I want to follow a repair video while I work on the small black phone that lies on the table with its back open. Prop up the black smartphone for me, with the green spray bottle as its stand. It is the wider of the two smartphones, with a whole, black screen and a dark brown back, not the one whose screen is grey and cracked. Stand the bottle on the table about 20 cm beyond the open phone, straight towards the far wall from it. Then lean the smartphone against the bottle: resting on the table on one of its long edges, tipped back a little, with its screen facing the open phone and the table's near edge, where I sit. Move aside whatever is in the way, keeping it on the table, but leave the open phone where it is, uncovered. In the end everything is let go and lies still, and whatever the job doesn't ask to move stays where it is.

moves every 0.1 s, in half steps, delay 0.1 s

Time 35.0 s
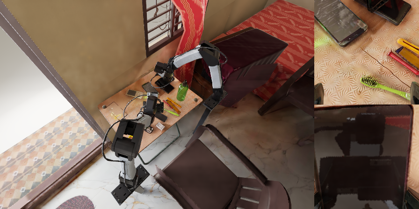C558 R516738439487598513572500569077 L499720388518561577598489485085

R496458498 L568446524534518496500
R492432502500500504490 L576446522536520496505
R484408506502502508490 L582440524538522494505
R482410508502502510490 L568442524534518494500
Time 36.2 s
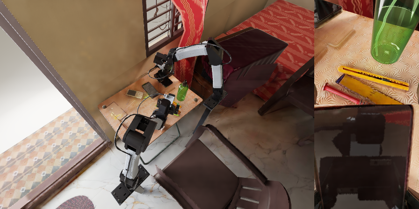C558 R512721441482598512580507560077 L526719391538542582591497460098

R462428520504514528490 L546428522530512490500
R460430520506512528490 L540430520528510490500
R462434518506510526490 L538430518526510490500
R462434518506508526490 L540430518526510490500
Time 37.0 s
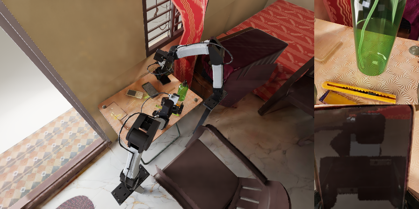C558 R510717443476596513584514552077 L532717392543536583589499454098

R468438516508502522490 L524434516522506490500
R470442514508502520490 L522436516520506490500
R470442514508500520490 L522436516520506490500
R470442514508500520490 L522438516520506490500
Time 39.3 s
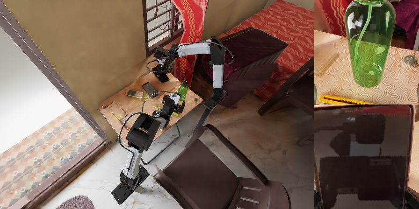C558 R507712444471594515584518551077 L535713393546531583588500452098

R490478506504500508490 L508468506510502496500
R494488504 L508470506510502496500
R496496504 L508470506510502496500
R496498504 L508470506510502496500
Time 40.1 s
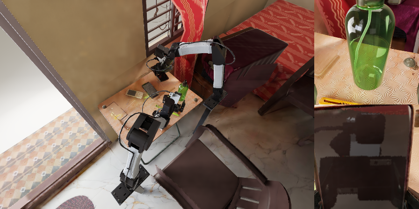C558 R506710445468593516584520551077 L535712394546530584588500452098

R496498504 L506478502506502496500
R498498502 L506480502506502496500
R498500502 L506480502506502496500
L506480502506502496500
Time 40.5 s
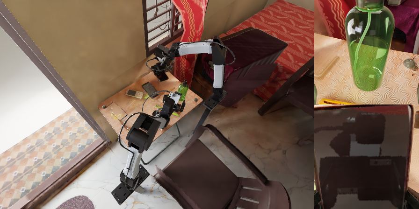C558 R506709445467593516583521551077 L535712394546529584587500451098

L504480502506500498500
L504482502
L504484502
L502484502
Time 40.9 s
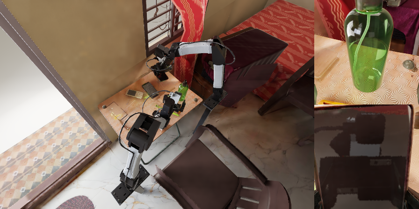C558 R505709445467593516583521551077 L535711394547529584587500451098

L502484502
L502484502
L506486510
L510490516
L520496532
L526512544
L534524556
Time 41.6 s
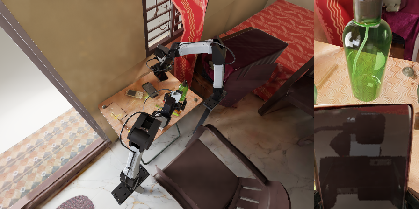C558 R505709445467593516583521551077 L538709398547525584587500451098

L536530560
L534528560
L532528556
L526524544494500504500
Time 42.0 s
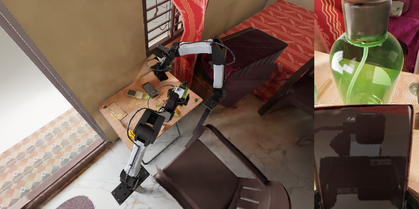C558 R505709445467593516583521551077 L544711407548524585587500451098

L520524536494500504500
L512524522494500504500
L508522516494500504500
L502522506494500504500
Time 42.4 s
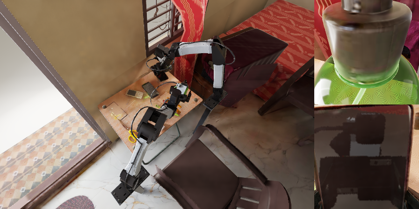C558 R505709445467593516583521551077 L548712413548523585587500451098

L500518504494500504500
L498516502494500504460
L500514502496500502460
L500514500496500502460
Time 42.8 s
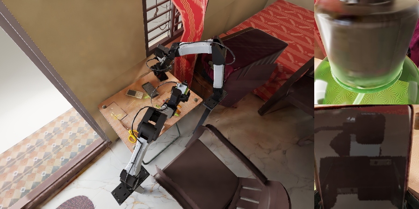C558 R505709445467593516583521551077 L548713414548525584587500451065

L498514500496500502460
L498514500496500502460
L500514500496500502460
L500504502
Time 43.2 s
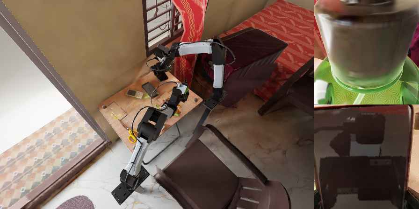C558 R505709445467593516583521551077 L548713414548525584587500451065

L500496504
L502474506
L502450506498500500490
L502420504502500498490
L500390502508500496490
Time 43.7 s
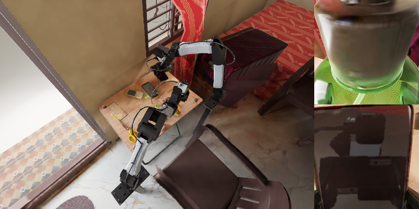C558 R505709445467593516583521551077 L548713415547528584587500451065

L498368496512500494490
L496346494518500490490
L498348500522500488490
L500352504526500484490
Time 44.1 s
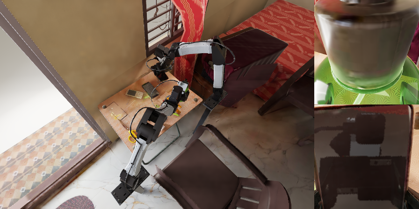C558 R505710445467593516583520551077 L547711413546534582587500451065

L502352504528500484490
L502352504528500484490
L502354504528500484490
L502352504528500484490
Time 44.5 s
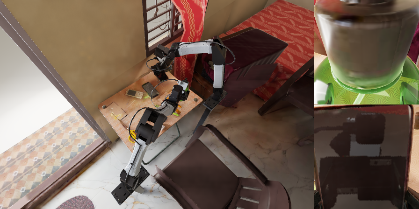C558 R505710445467593516583520551077 L547710413546534582587500451065

L502354506530500482490
L502358506528500484490
L502360506528500484490
L502360506528500484490
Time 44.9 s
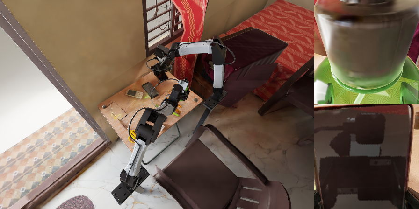C558 R505710445467593516583520551077 L547709413546534582587500451065

L502360506530500482490
L504358508530500482490
L502358508530500482490
L502358508530500482490
L502358508530500482490
L504358508530500482490
L504358508530500482490
L502364508528500484490
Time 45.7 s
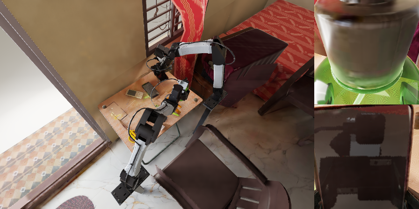C558 R505710445467593516583520551077 L547708413546534582587500451065

L502374508528500484490
L504382508526500484490
L504386508526500486490
L504386508526500486490
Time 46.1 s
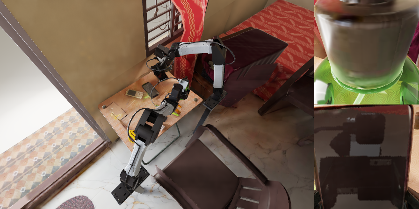C558 R505710445467593516583520551077 L547706413546533582587500451065

L504386508526500486490
L504386508526500484490
L504386508526500484490
L504392508524500486490
L504402506522500488490
L502416506520500488490
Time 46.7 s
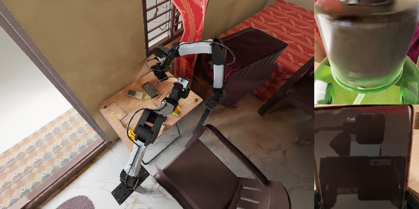C558 R505710445467593516583520551077 L547701413547529583587500451065

L502422504518500490490
L502424504518500490490
L502426504518500490490
L488426502516500490490
L476428500516500490490
L450430492516500490490
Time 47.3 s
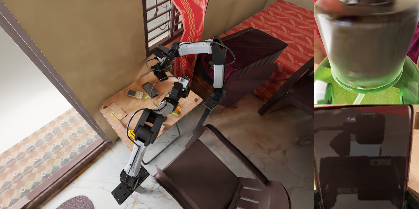C558 R505710445467593516583520551077 L547700413548528583587500450065

L424440486516498492490
L424448490514498494490
L418452494514498494490
L422454490514500494490
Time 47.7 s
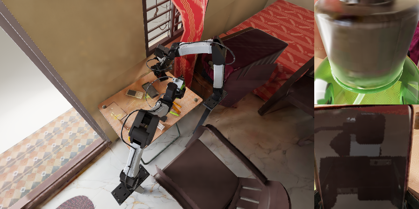C558 R505710445467593516583520551077 L536698411546528584588500452065

L418456480514502494490
L440454484514502494490
L438452486516502494490
L436454486516504496490
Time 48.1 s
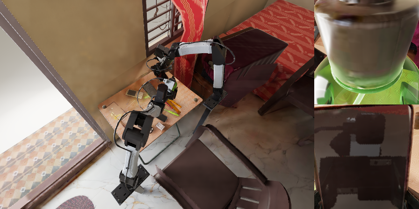C558 R506710445467593516583520551077 L524699409545528585588499453065

L422460478514504496490
L436462486514502496490
R500500500500502502490 L432462486514502496490
R500498498500504504490 L434462484514504498490
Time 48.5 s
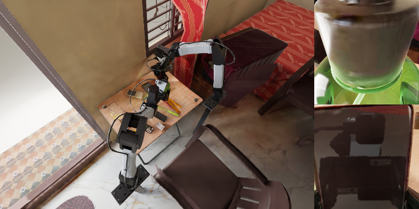C558 R506710445467593516583520551077 L512698407544528585589499454065

R500496498500506506490 L424468476512506498490
R498492500500506506490 L442466482512504498490
R496486500502508510490 L438468484512504498490
R494486500502510514490 L438470480512506500490
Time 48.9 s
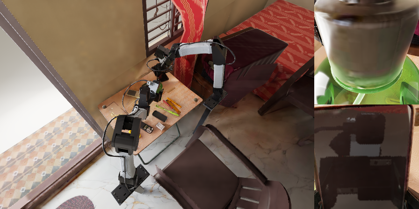C558 R506711445467593517584522549077 L501698404544528585589499454065

R496488498502512514490 L426476474510506500490
R494486500502510512490 L442476480510506500490
R488486500504510514490 L438476480510504500490
R488486498504510514490 L438480478510506500490
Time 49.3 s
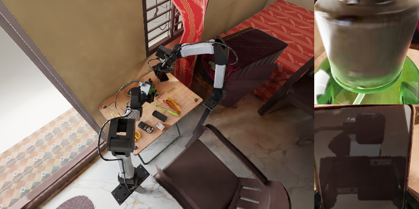C558 R507710445464591518586525545077 L489698402543528586589499455065

R490486494504512516490 L428484470508508500490
R490486496502510514490 L446482478508506500490
R488484498504510516490 L440484478508506502490
R488482500504512518490 L442486474506508502490
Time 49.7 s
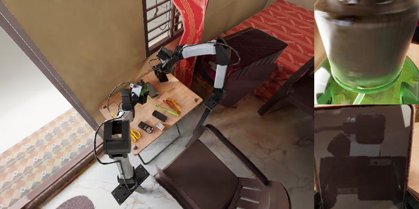C558 R507710444461590520586529541077 L478698400543527586589499455065

R488484496504514518490 L432492468504510502490
R488484498504512516490 L446494472502506500490
R486482498504514518490 L442500472502506500490
R486482500504516520490 L444506468500508500490
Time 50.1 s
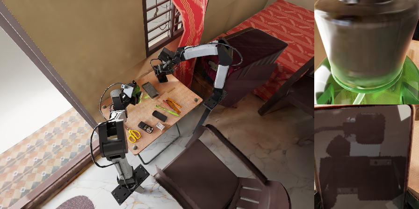C558 R507710443457587523587534536077 L465696398542526587590501456065

R488482498504516520490 L440508466498510500490
R486480496504520524490 L434522466498508500490
R484476496504522528490 L436534470498508500490
R484476496504524530490 L464552476498510500490
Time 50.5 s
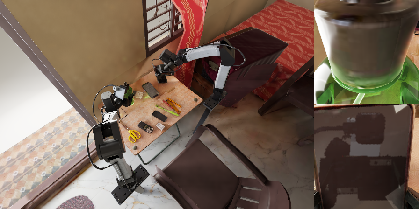C558 R507710441453584526587539531077 L455697395542526587590502456065

R484474498504526532490 L486574482496510498490
R482472500506526532490 L504590486494510498490
R482472502506526532490 L508590486494508496490
R480474504506522526490 L510566490498508498490
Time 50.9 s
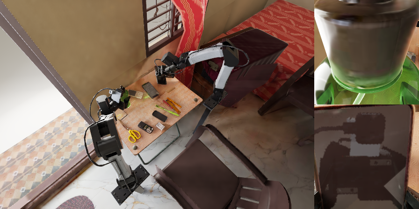C558 R507709439448579532585548522077 L450704393542527586589502455065

R482474506504518524490 L510548492502508498490
R484474508504516522490 L510538494504508498490
R488478506504514520490 L510538492502508498490
R488478504506512518490 L510542490500506498490
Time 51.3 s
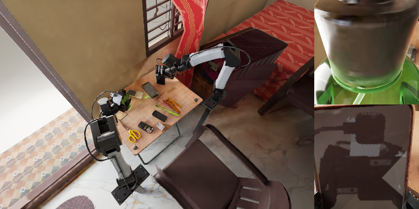C558 R506708439444574537582555515077 L450710393543527586589503454065

R486478504506512516490 L510542488498506498490
R486478504506510516490 L510542488498506496490
R488478504504510516490 L510544488496506496490
R490480504504510514490 L510542488496506496490
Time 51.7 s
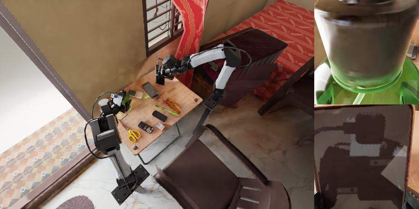C558 R506708439442572539581558512077 L450712394543526586589503454065

R490480504504510514490 L510540488496506496490
R490480504506508512490 L510536486496506496490
R490482504506506512490 L510536486494504496490
R490482504504506510490 L510536486494504496490
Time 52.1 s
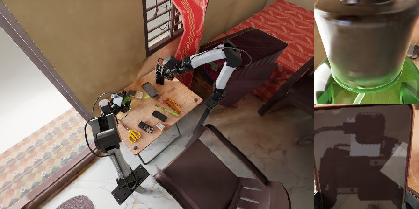C558 R506708438442570541579560510077 L450713394544525586589504454065

R490482504504504508490 L508536486494504496490
R490482504504504508490 L508536486492504496490
R490482504504502508490 L508536486492504496490
R490482504504502508490 L510536486492504496490
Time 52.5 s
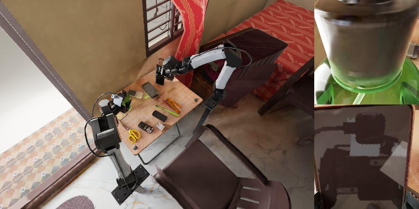C558 R506708438442570542579560510077 L450713394544525586589504454065

R490482504504502508490 L508536486492504496490
R490482504504502508490 L508536486492504496490
R490482504504502508490 L508536486492504496490
R492484504504502506490 L510536486492504496490
R494488504504502504490 L510536486492504496490
R496492502 L508536486492504496490
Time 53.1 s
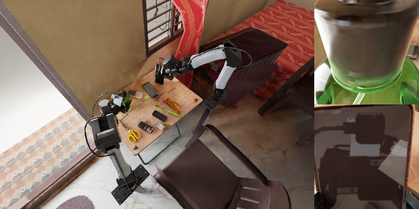C558 R505706439440568543578562510077 L450713394544525586589505454065

R496496502 L508536486492504494490
R496496500 L508536486492504494490
R496496500 L508536486490502494490
R496496500 L506536486490502494490
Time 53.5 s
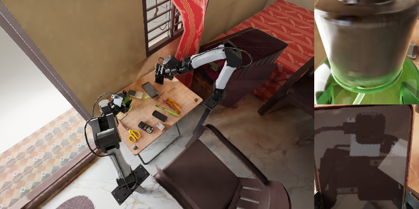C558 R505706439440568543578562510077 L451713394544524586588505453065

R496496500 L506536486490502494490
R496496500 L506536486490502494490
R496496502 L506536486490502494490
R496496502 L506536486490502494490
R496496502 L506536486488502494490
R496496500 L506536488488502494490
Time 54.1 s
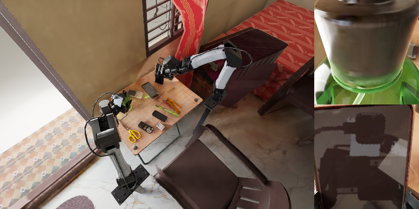C558 R505706439440568543578562510077 L451713394545523586588506453065

R496496500 L504536488488502494490
R496496500 L504536488488502494490
R496496502 L504536486486502494534
R496496500 L506536486486500494534
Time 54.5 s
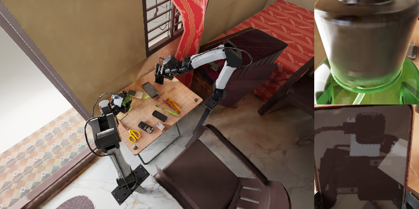C558 R505706439440567544578562510077 L451713394545523586588506453068

R496496502 L500536480486500494530
R496496502 L496536474484500494500
R496496500 L486534456484500494500
R496496500 L478528444484498494500
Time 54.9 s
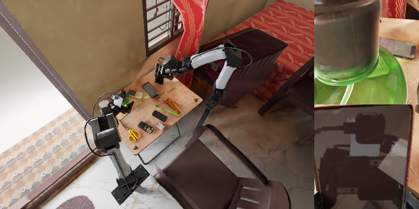C558 R505706439440567544578562510077 L451714392546523586588506452098

R496496500 L468514426486498494500
R496496502 L468496420488500496500
R496496502 L480486416488502492500
R496496500 L495488412486502486500
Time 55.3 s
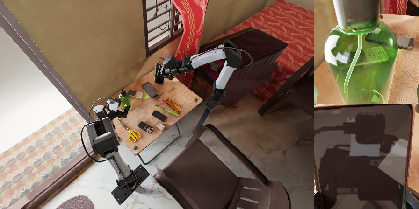C558 R505706439440567544578562510077 L444711382543523587589506454098

R496496500 L529498410482502474492
R496496500 L551504412478500466492
R496496502 L576508432476498456491
R496496502 L586506457478496450500
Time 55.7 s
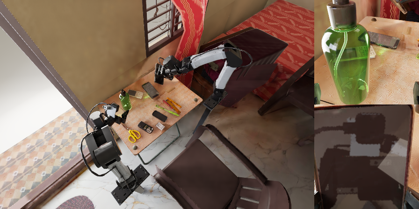C558 R505706439440567544578562510077 L447708371545522587589498454089

R496496502 L566506478482496458500
R496496500 L558506504482490458495
R496496502 L554500524482486458495
R496498502 L546506526482484462500
